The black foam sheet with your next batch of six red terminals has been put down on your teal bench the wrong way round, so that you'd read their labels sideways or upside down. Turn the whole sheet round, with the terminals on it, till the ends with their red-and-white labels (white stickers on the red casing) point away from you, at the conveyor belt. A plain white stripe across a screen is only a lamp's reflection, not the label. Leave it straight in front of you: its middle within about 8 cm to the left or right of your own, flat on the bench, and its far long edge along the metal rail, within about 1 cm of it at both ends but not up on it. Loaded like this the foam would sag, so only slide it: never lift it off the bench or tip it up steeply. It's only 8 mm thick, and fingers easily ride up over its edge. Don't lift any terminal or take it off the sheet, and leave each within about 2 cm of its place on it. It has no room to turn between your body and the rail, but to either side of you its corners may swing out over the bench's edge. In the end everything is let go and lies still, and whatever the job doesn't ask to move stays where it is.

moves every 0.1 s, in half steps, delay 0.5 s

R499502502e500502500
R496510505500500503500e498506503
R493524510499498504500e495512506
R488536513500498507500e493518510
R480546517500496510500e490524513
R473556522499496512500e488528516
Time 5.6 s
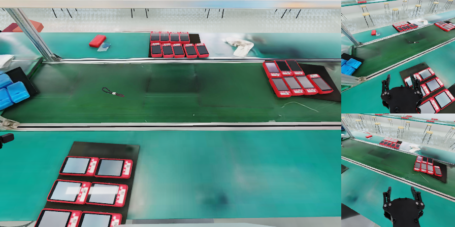C556 R615583289470557576592497539070e603576172 L399584287533557575592499460071e409568166

R462564527498494513500e487532520
R449570532499492514500e486536525
R435574537501490516500e484540528
R420576540500486517500e483542532
R403578543498482516500e484542538
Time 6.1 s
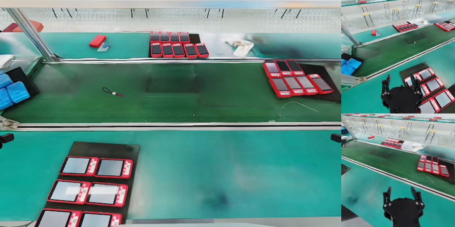C556 R612592292465556575591503541070e601580174 L399584287533557575592499460071e409568166

R387574545499480514500e482542541
R371568543502478514500e478542543
R356562540503474512500e475542546
R342556534503470512500e477540550
R331544529504468511500e478538553
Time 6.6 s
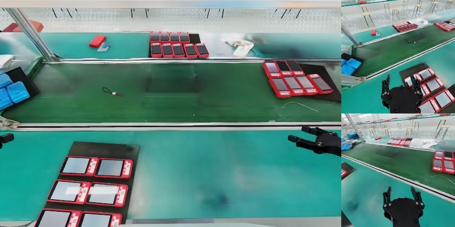C556 R597610300451552570586514549070e598589181 L399584287533557575592499460071e409568166

R324536521506466509500e477534555
R322526512508464506500e477532555
R323518500509464504500e477528555
R326510490512464504500e478524553
R333504480513464502500e478520553
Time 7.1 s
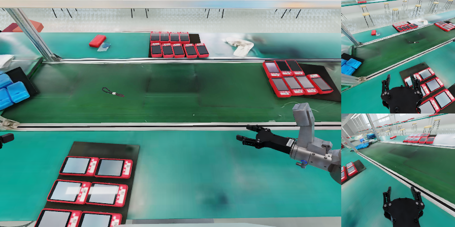C556 R562627309432546558571521567070e593599192 L399584287533557575592499460071e409568166

R344502471513464500500e481518553
R356498465514464498500e482514551
R373496460514466498500e483512547
R387496458514470498500e483510542
R404498458514474498500e485506536
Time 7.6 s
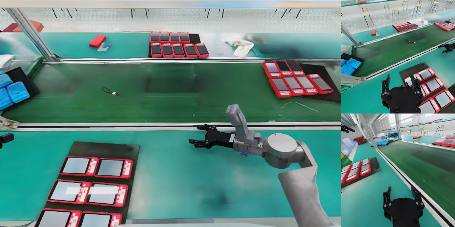C556 R519633309416539537546517587070e587606205 L399584287533557575592499460071e409568166

R422498461511478498500e487504530
R440500467508482499500e489504524
R458500476508486499500e493502520
R475500486506492499500e496502512
R491500496e498500506
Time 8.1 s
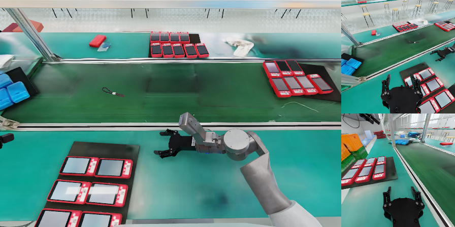C556 R486633299409538516520506598070e583609216 L399584287533557575592499460071e409568166

hold
hold
hold
hold
L500502500e500498500
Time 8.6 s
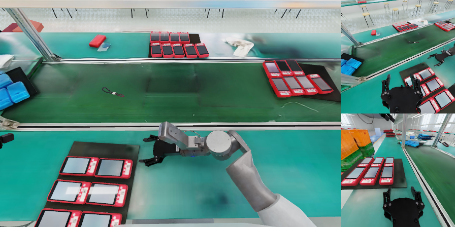C556 R475633293408538508508499600070e581609220 L399584287533557575592499460071e409568166

L502506501501504498500e497496500
L503514502502508497500e492492501
L500524503504512495500e489486502
L500532500503514492500e486482502
L500540497503516492500e483478502
L499548492503518492500e482476504
L496558485504518491500e481474506
L494564478504516491500e481472506
L494572468503516492500e481472506
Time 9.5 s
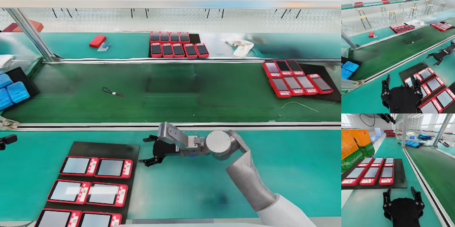C556 R475633293408538508508499600070e581610221 L399587287539554574589499454071e408566166

L496576459502516494500e478472509
L493578450501516496500e478470509
L493578440501516498500e479472512
L491578431500514500500e480472510
L491574426498514499500e482474511
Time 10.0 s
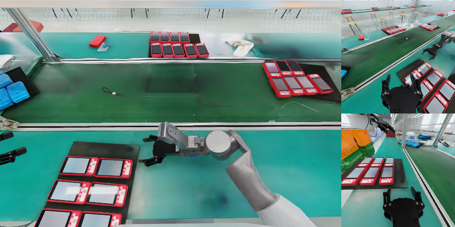C556 R475633293408538508508499600070e581610221 L399599284554547570580497440071e403560167

L491568421499514502500e480476513
L490562423498512503500e484478511
L493554425498510503500e487480510
L494544431498510503500e488484509
L495536439495508504500e491486508
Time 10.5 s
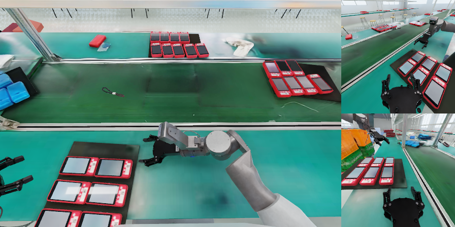C556 R475633293408538508508499600070e581610221 L397617271565543563570498429071e398553169

L495526456498506503500e492490507
L498514473e495494504
L498506489e499498502
L500502497
hold
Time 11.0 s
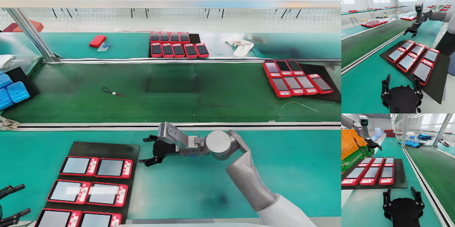C556 R475633293408538508508499600070e581610221 L396630253570545556562500422071e395549172

hold
hold
R496506499500500500460 L503508500500500500460
R491514498500500500460 L507516500500500500460
R491514496498500499460 L509518502500500500460
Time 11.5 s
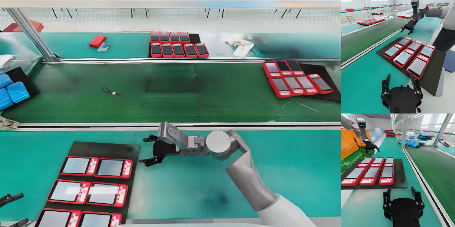C556 R475633293408538508508499600070e581610221 L395632249570546554561500421071e394548173

R492514497498500499462 L509516502500500500460
R494512498500500500474 L509514502500500500472
R494512498500500500490 L507512500500500500488
R495512496 L506512502
R495510496 L504512501
R495510496 L504510501
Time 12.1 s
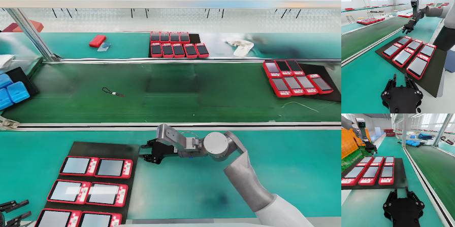C556 R474635292408538508508499600019e580610221 L397635249570546554561500421020e394549173

R495510496 L504508501
R495510496 L503508502
R497508498 L503508502
R497506498 L504508501
R497506498 L504506501
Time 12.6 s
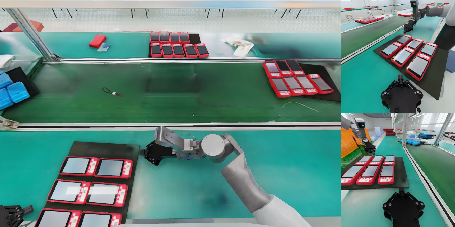C556 R472638292408539508508499600000e579610221 L398638249570546554561500421000e394551173

R498506499 L502504501
R498506499 L500506500
R498506499 L500506500
R498504499 L502506501
R498506499 L502506501
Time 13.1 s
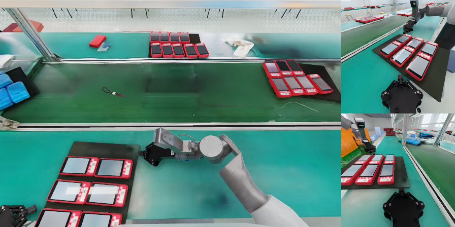C556 R471640292408539508508499600000e579610221 L399640249570546554561500421000e394552174

R498506499 L503506500
R498506499 L503506500
R497506500 L502506501
R497506500 L502508501e492496507
R500506500 L500506500e492494507
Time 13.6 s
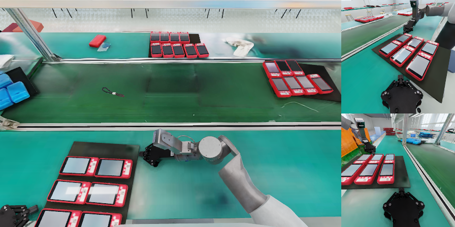C556 R471641292408539508508499600000e578610221 L399641249570546554561500421000e394553174

R501506498 L502504497
R501506498 L501504496
R501504498 L501504496
R501504498 L501504496
R501504498 L501504496
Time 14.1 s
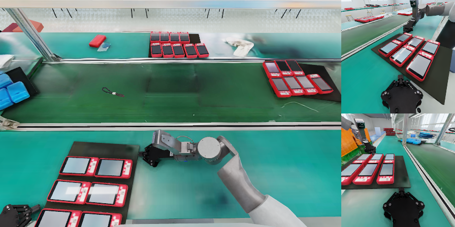C556 R470642292408538508508499600000e578610221 L400642250570546554561500421000e393553175

R501504498 L501502496
R501504498 L501502496
R501504498 L501504496
R501504498 L501504496
R501504498 L500502497
R501504498 L500502497
R501504498 L500502497
R501504498 L500502497
R493500500 L509500494
R483498500 L519498494
R478498506500498500500 L520498487
R478498516500496500500 L513498480
R485498514 L508498483
R484498515 L510498483
R480498517500496500500 L513498480
R484498515 L512498484
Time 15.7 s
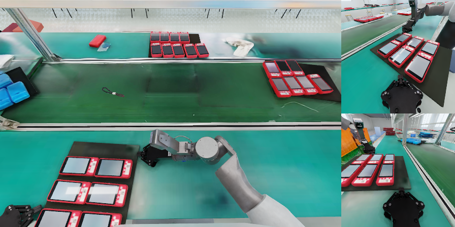C556 R468642292408538508508499600000e577610222 L402642249570546554561500421000e394552174

R484500515 L515498484e515506486
R480498517502498501500 L517498480e518506483
R483498512e498496529 L515500484
R482500511500496500500e499496532 L515500484500504500500
R478500513 L518500479
